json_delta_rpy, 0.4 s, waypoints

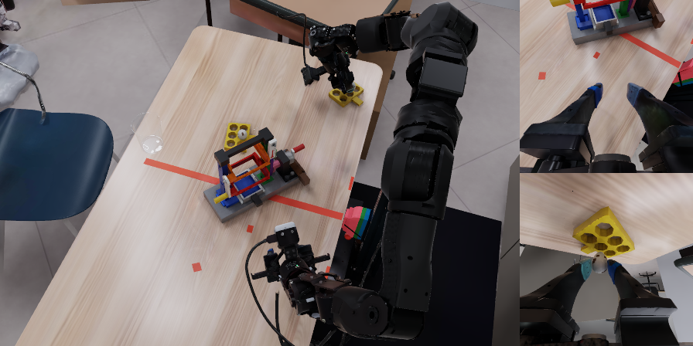R 164 -382 51, -46 -18 -87, 39 -92 -2, 24. L 196 175 94, 42 -64 -64, -84 -55 0, 35. Camera 99 646 1151, 16 -52 -84, -95 -30 0

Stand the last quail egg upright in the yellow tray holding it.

{"right": {"position": {"x": -2.1, "y": -2.1, "z": -7.9}, "rotation": {"roll": -0.3, "pitch": 0.0, "yaw": -0.4}, "grip": 0.22}, "left": {"position": {"x": -0.2, "y": -0.1, "z": -0.1}, "rotation": {"roll": 0.0, "pitch": 0.0, "yaw": -0.1}}}
